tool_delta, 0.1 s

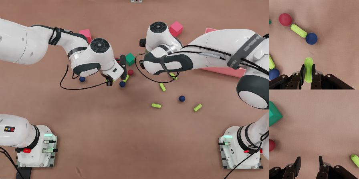R 90 960 497, 0 100 -2, 99 0 15, 42. L -137 939 421, 0 100 4, 7 4 -100, 17. Camera 1032, 0 93 36, 100 0 0

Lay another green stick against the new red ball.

R488531494499502483501 L544504501495500501483
